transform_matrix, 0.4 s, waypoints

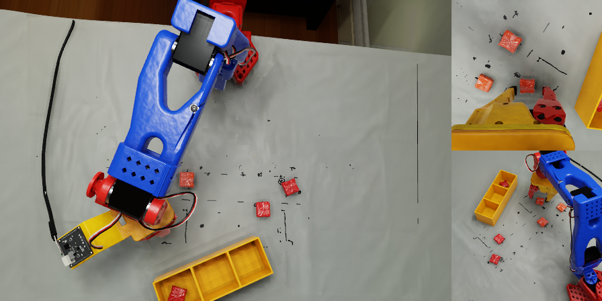R 227 -81 21, 1 0 -100, 83 55 0, 33. Camera 240 -30 464, -23 9 -97, -4 99 10
matrix: -0.550 0.835 0.006 0.227 0.835 0.550 -0.002 -0.081 -0.005 0.004 -1.000 0.021; gripper: 0.033

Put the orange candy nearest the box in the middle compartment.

matrix: -0.545 0.838 0.005 0.225 0.838 0.545 -0.001 -0.082 -0.004 0.003 -1.000 0.012; gripper: 0.018
